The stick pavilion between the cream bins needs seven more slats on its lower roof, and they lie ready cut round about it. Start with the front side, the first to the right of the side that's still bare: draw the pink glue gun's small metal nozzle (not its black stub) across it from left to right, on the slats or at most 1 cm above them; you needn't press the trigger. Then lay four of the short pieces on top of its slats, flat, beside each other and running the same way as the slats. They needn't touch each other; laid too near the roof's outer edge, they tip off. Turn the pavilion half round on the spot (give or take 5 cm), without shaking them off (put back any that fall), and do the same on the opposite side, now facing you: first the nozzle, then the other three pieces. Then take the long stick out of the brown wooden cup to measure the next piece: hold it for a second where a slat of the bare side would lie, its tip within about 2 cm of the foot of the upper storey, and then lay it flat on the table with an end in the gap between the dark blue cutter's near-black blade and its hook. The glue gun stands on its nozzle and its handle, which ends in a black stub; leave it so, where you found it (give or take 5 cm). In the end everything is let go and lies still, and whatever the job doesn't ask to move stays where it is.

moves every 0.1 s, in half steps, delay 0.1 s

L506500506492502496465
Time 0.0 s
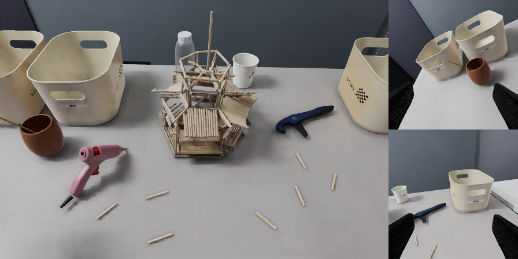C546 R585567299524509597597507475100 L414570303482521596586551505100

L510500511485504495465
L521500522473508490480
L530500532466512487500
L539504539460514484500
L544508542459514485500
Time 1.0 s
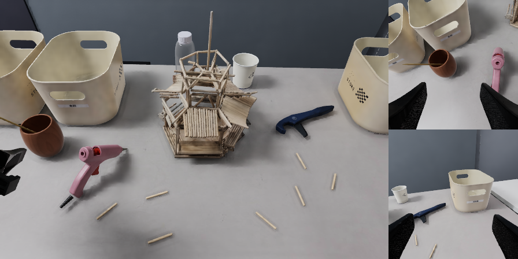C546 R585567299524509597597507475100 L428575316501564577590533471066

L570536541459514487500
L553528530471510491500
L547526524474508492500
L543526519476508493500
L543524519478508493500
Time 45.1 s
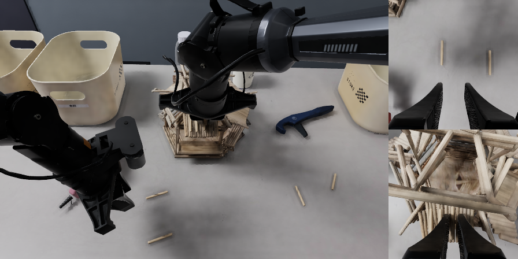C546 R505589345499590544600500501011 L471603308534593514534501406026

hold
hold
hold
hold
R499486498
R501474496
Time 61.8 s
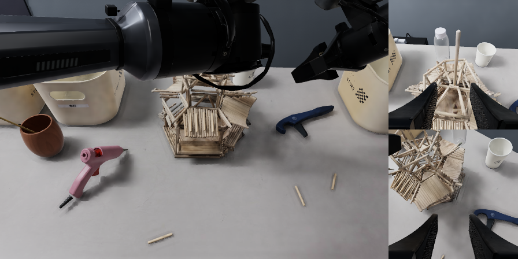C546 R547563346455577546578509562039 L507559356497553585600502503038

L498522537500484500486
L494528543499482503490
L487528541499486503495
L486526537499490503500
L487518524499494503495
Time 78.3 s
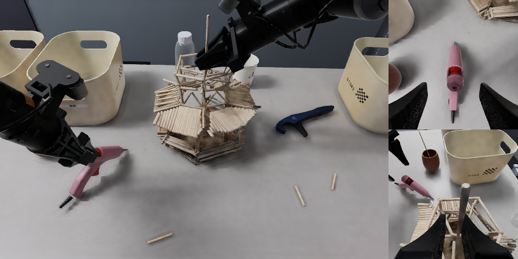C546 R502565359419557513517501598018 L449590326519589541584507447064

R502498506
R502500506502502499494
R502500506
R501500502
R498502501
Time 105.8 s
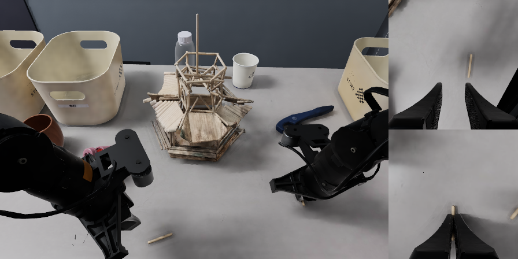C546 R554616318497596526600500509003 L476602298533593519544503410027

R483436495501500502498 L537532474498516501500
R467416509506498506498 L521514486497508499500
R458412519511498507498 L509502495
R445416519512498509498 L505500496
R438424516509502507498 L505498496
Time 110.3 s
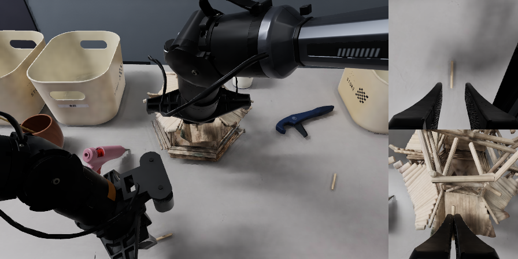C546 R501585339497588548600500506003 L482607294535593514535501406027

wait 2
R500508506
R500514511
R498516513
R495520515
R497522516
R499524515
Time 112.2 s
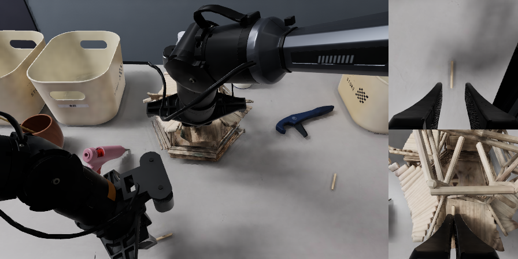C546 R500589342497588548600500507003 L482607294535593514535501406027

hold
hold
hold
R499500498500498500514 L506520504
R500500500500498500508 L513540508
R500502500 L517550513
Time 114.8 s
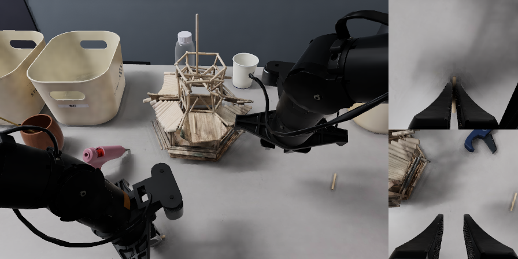C546 R539590327509591540598500478025 L484614295532594514539501408003

R576534488500518500500 L527446546507470491499
R576534488500518500500 L529448547507468491499
R576534488500518500500 L529448547507468491499
R576534488498518501500 L529448547507468491499
R574536488498518501500 L529450545507468491499
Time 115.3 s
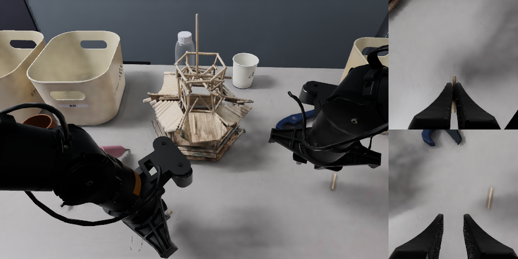C546 R556598325514592537594500465025 L488607303530592523557502418003

R573536489498516501500 L528454543507468491499
R568536489498516501500 L532452548507462491499
R567538487498516501500 L534446554509458490499
R545528488497510499500 L535442558511454490499
R522516490 L535442558511452490499
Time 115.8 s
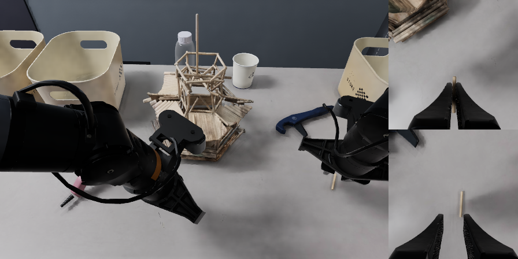C546 R570605323518592535588500453025 L493600312526590535576503435003

R506508494 L533442556511452490499
R502506493 L532444554514452491499
R504506492 L531442551514452491499
R504506492 L530442549514452491499
R502506493 L527444552514450491499
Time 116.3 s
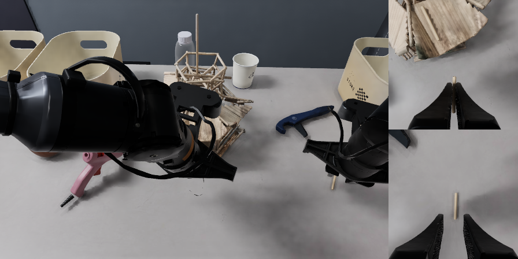C546 R572606323518592534588500453025 L500593321516586548593504463003

R501504496 L522446556514450491499
L513458542510466492499
L506466540509472495499
L504470541507476495499
L503470545507474495499
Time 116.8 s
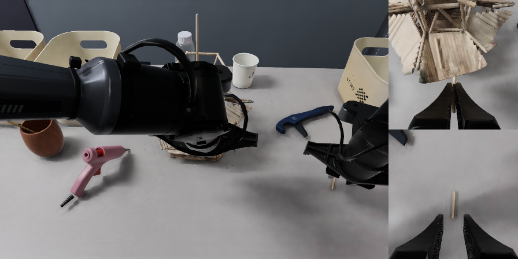C546 R572606323519592534588500452025 L504588329505583555599502488003

L500470542507478495499
L497472533507482495499
L494474530507486495499
L496476529507486495499
L494476532507486495499
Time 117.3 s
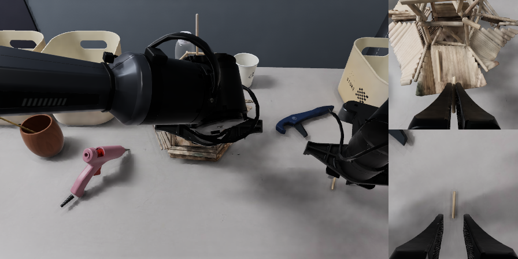C546 R572606323519592534588500452025 L505588334499582557600502498003

L494474532505486496499
L494474532505486496499
L495474527505488496499
L494474519505492496499
L495474515505494496499
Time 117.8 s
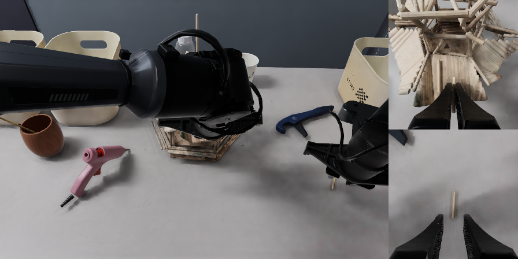C546 R572606323519592534588500452025 L505588337496582557600502504003

L494474513505494496499
L494474513505494496499
L495474515505496496499
L496478512505498496499
L496482508
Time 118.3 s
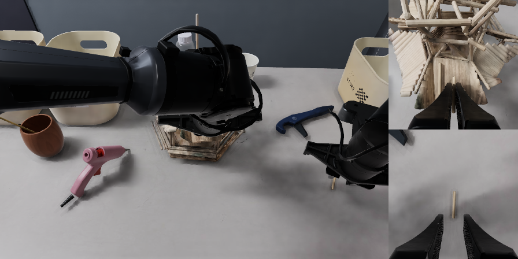C546 R572606323519592534588500452025 L505587339495581558600502506003

L499488503
L500492500
hold
hold
hold
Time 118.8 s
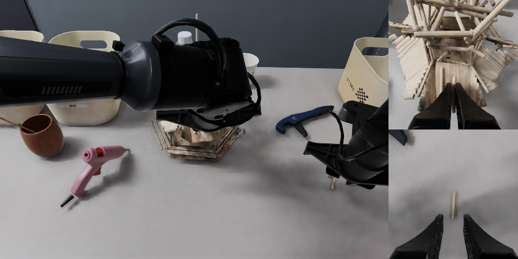C546 R572606323519592534588500452025 L505585339496580559600500506003

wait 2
L500508506
L500514511
L500518513
L500522513
L503524509
L503526508
L503528508498500501499
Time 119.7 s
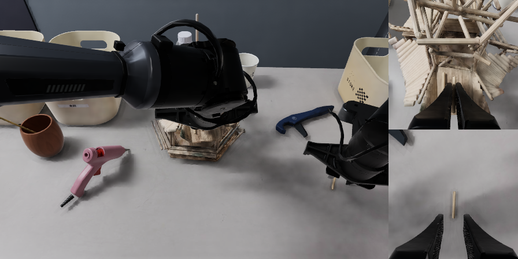C546 R572606323519592534588500452025 L504586341495580560600500508003

L502528506
L503524501
L503518501
L502516499
L502516499
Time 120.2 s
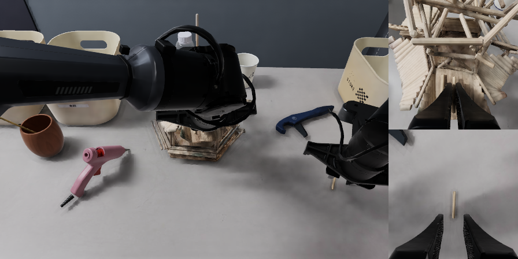C546 R572606323519592534588500452025 L504588342495580560600500508003

L502516499
L502514499
L502508499
hold
hold
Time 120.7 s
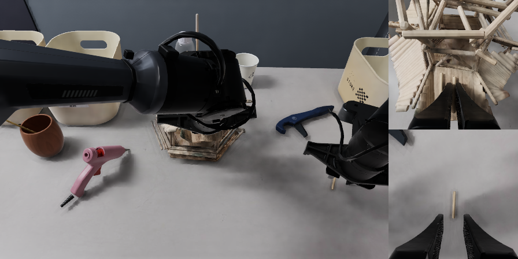C546 R572606323519592534588500452025 L504590342495581559600501508003

hold
R505520507500502500500 L500500500500500500514
R509540514500504500500 L500500500500500500508
R509550520
R510548522
R507536521 L501488496
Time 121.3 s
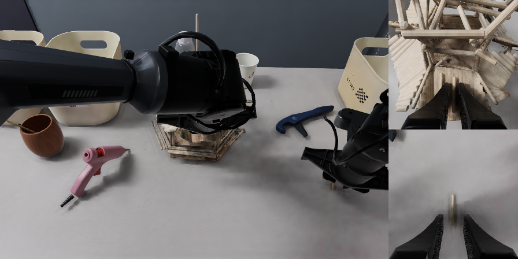C546 R573613324520593532587498451025 L504590342495581559600501508010

R505526515 L500474494
R503514509 L497458480
R500508506 L497442467
R500508500499502503475 L472438463496494495500
R500508500499502503475 L450440467493490492500
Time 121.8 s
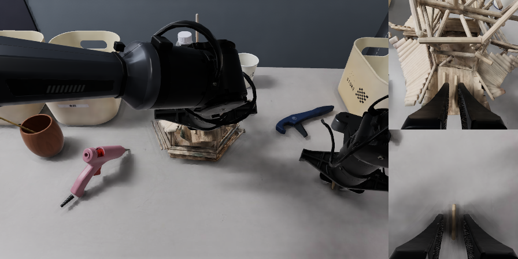C546 R574616327520592534587500451018 L503585341495580560600500508010

R501508497498502501489 L437450471490488491500
R501508497 L421470481490486491521
R501506497 L413484488492484488521
R501506497 L408490492491482486510
R501506497 L437492495493488487500
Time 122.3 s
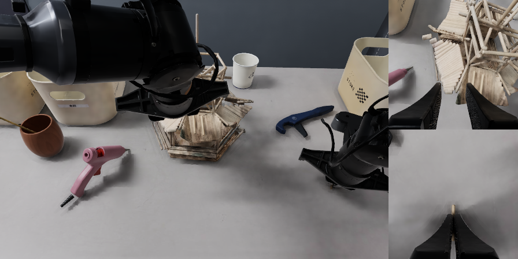C546 R574616327519592535587500451003 L489577337495583556598494518030

R501506497 L442494499497490486500
R501506497 L437498501499490485500
R501506496 L424502501498486482500
R501506496 L441500502499490485500
R497492492 L442496499499490485500
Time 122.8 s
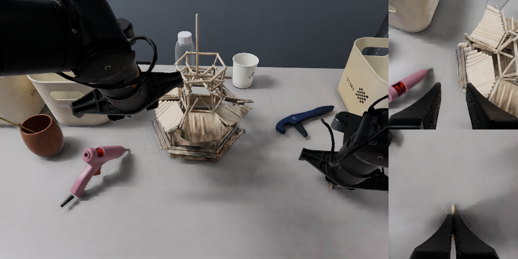C546 R574616327519592535587500451003 L473577338497584554595485529030

R494478489 L437494497498488484500
R490464489 L424492495498486482500
R493464492 L443494495499490485500
R480448505506494500498 L443496495502490487500
R468432518513490500498 L437498497501488485500
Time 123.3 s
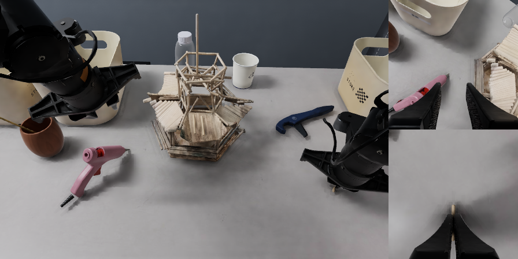C546 R573614324520593531586499449003 L459577338499585553589477539030

R460420525516488498498 L425498497500484483500
R468432524515492499498 L444498499502488487500
R454444519513488500498 L446498496502488487500
R433448515511484502498 L437498497503488484500
R415446513513480502498 L425498497502484482500
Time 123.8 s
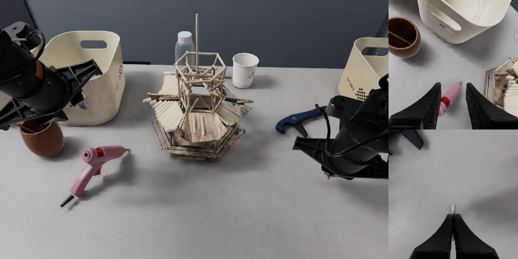C546 R566605326518591537590500456003 L444578338500585553582470548030

R434452513512486504498 L446496496502488487500
R438446511514486504498 L447496495504488488500
R434438513513486502498 L439494494504486486500
R424430514515484501498 L425494493505482483500
R441440513514488504498 L447494495504488488500
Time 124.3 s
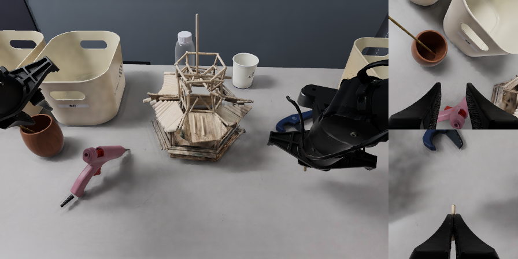C546 R553599327514589542595500468003 L429578336501585553572463558030

R439442507514488504498 L448496497506486487500
R429440504512484504498 L438498499506484487500
R418436502514482504498 L425500497508480487500
R437444503512486504498 L446498498507486489500
R438442505512486504498 L458496500506490492500
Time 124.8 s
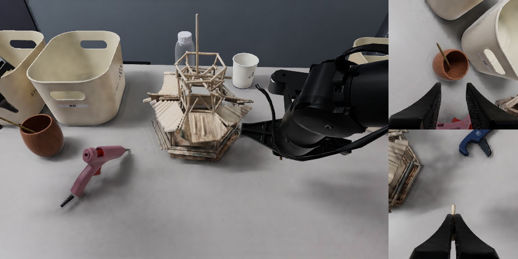C546 R539592328509587548598501479003 L414579335501584554560456567030

R435434508514484504498 L460496501506490492500
R425428510516482503498 L456498501506490492500
R441442508513486502498 L469498502504492492500
R439452502511484500498 L487496505504498494500
R429458498511482500498 L499496504
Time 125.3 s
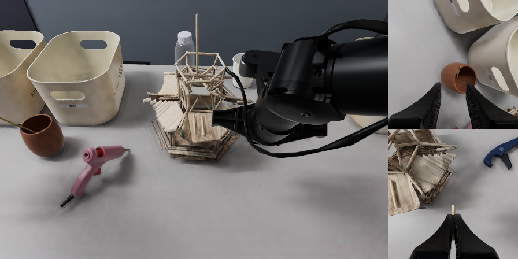C546 R527583329503584554599504488003 L405580334500583556553452570030

R416456496511480500498 L504494505
R438462499511486500498 L504496505
R445482513509488501498 L504496505
R449498524508488499498 L503496503
R449504531508486499498 L503496501
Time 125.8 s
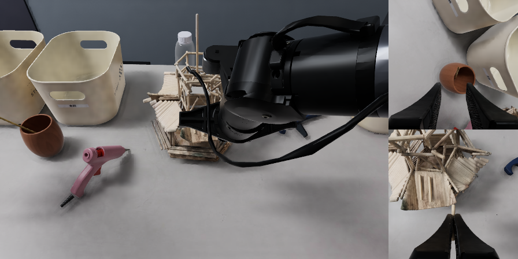C546 R514581329499582557600501499003 L406579335502582557552451570030

R452500527507488502498
R464492530508490506498
R477486530508492506498
R485482529508494504498
R491480529508494504498
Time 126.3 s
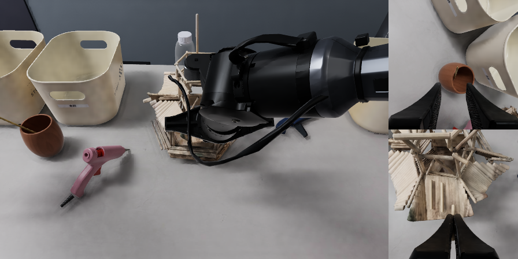C546 R509586333498582557600499504003 L406579335502582557552450569030

R492480526508496504498
R492480526506496504498
R490480527506496504498
R492478524506496504498
R491478518506496504498
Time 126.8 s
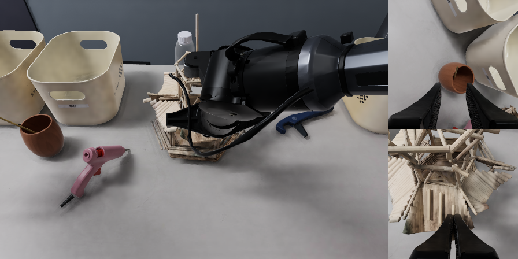C546 R509587337498581558600498505003 L406579335502582557552451569030

R491476512506498504498
R490476508506498504498
R490474508506498506498
R490474508506498506498
R490476508506498504498
R492478507504498505498
R495482504
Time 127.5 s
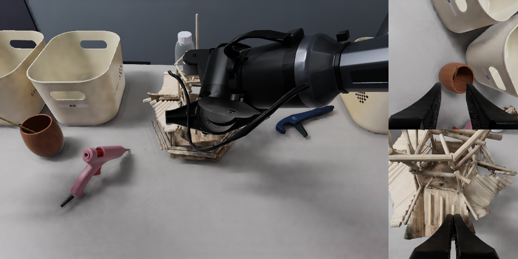C546 R508586339497581559600499506003 L406579335502582557552451569030

R498486501
R500490500
R500494500
hold
hold
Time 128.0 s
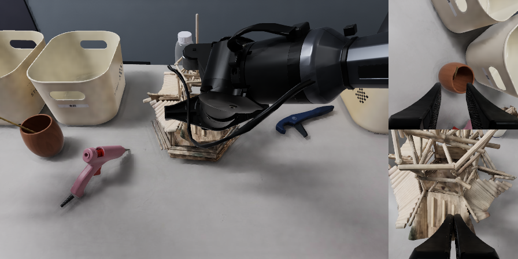C546 R508584339496580560600500507003 L406579335502582557552451569030

hold
R500508506
R500512513
R499516515
R499522515
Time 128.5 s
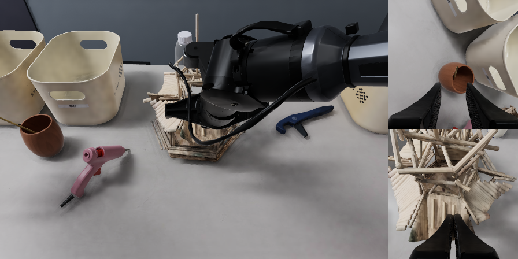C546 R508584340495580560600502506003 L406579335502582557552451569030

R500524511
R501526508
R501526508
R501526508
R502524506
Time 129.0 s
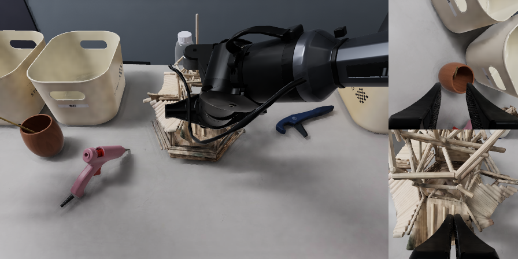C546 R507586342494580560600502507003 L406579335502582557552451569030

R503520503
R503516501
R504516501
R504516501
R504514501
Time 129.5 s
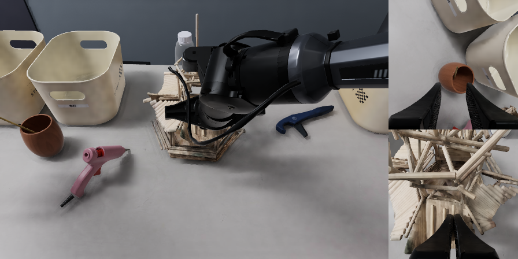C546 R507588343495580560600501507003 L406579335502582557552450569030

R502508499
R502506499
R502504499
hold
hold
R501502497501500497514 L496512514500508500500
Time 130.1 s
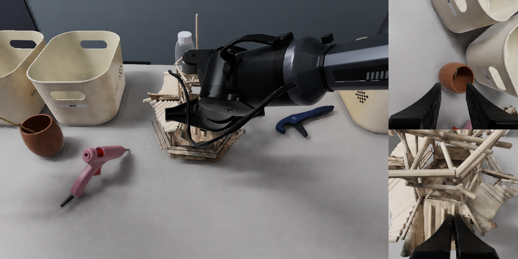C546 R508589343495580560600501507003 L406579335502582557552450569030

R501502497501500497508 L493522528500516500500
L494536538500518500500
L496544542501514497500
R500488494 L496540537502508499500
R501476491 L496534531
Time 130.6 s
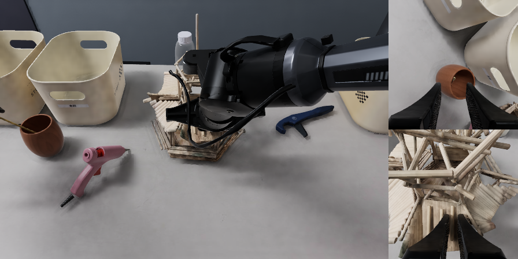C546 R508589343496580560600500507011 L406584340509582556558450564030

R503460478498498501500 L497520520
R501444468 L496512512
R500438460496482501500 L498506507501500502470
R503444454494470500500 L499506504501500502470
R505450454493458498500 L499506504501500502485
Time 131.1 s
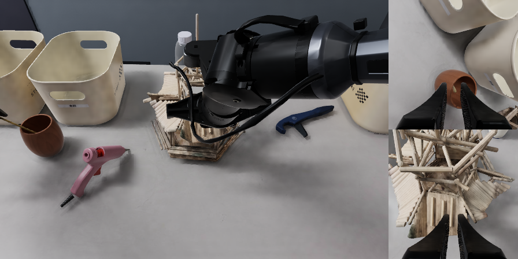C546 R509582338494581558599499511011 L405587343509582557558449564009

R505450456496454499500 L499506504
R506448464499452503520 L501506504
R504446469501450504520 L503506501
R501450472505450502509 L496482495
R498456471506450504500 L488458491
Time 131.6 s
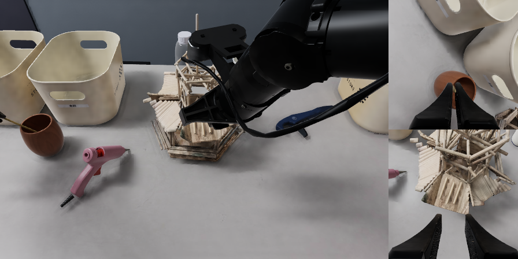C546 R510574329478584550591499542030 L405587343508581558558449563002

R496460472508450504500 L483432487
R494464472508450506500 L479416482
R490466478511450507500 L478410480
R487470481513450506500 L479412478
R484474484513450508500 L493416475499504498499
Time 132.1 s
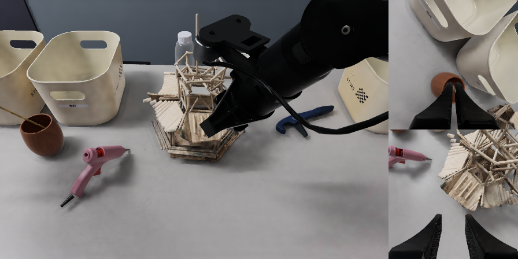C546 R510569324461583540570498571030 L401573343509581558559449562002

R480478486513452508500 L510418473502508499499
R480484490513456508500 L541442471506518500499
R480488490513460508500 L566462470509526501499
R482492491511466507500 L574478474511528500499
R483496493508468506500 L586492474510530499499
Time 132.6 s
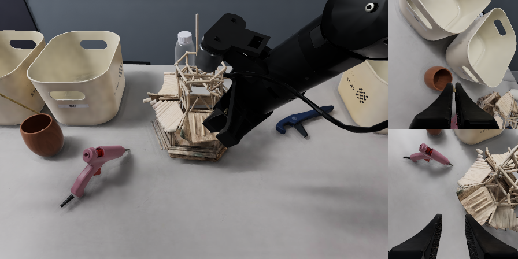C546 R507568321447579532547495588030 L404561340512579561564447556002

R482502496506470506500 L591498474508532499499
R482506496506470506500 L593500475511532500499
R482508496507470508500 L591498474513530502499
R481508494507470508500 L589496475513528502499
R481510494507472508500 L587496476513528502499
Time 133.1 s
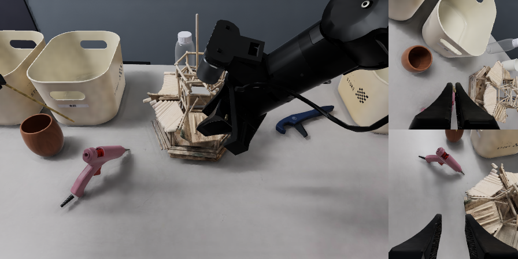C546 R503569320438575523525490596030 L425561335527574562575444534002

R486506496504480505500 L559496481511520500499
R489502498504486505500 L559496481511520500499
R490502497504488505500 L569496478513522500499
R489500500505486507500 L580498474513526500499
R491500499502490506500 L584498472513528500499
